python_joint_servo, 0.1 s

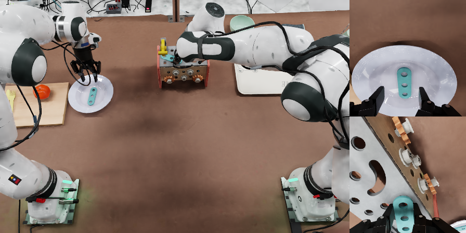R joints 61 30 -21 -101 36 149 134, 537 3 170, 17 37 -91, -91 42 0, 34. L joints -31 28 23 -110 -13 112 2, 496 428 79, -41 3 -91, -7 -100 0, 57. Camera -188 -2 1049, 44 2 -90, -1 -100 -2
right.servo_j([1.066, 0.519, -0.360, -1.764, 0.626, 2.593, 2.333])
right.gripper.move(0.034)
left.servo_j([-0.550, 0.495, 0.399, -1.916, -0.227, 1.948, 0.033])
left.gripper.move(0.057)

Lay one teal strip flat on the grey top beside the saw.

right.servo_j([1.066, 0.524, -0.361, -1.755, 0.622, 2.584, 2.338])
right.gripper.move(0.000)
left.gripper.move(0.058)
